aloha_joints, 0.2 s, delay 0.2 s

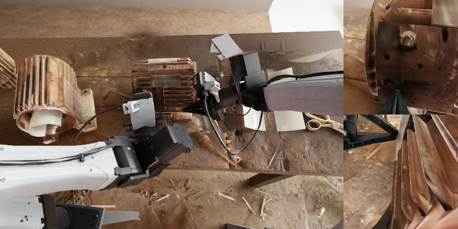R joints 25 117 63 3 -63 -47, 323 7 73, -12 93 -35, 99 13 -1, 16. L joints -59 94 40 -2 -64 -54, 291 120 96, 90 25 -37, 28 -96 1, 0. Camera 52 -1 554, 45 9 -89, 10 -99 -5
[-1.031, 1.644, 0.694, -0.032, -1.113, -0.942, 0.00, 0.436, 2.042, 1.101, 0.048, -1.102, -0.827, 0.16]

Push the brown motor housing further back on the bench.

[-0.906, 1.655, 0.685, 0.104, -1.064, -0.783, 0.00, 0.426, 2.114, 1.290, 0.059, -1.070, -0.816, 0.00]
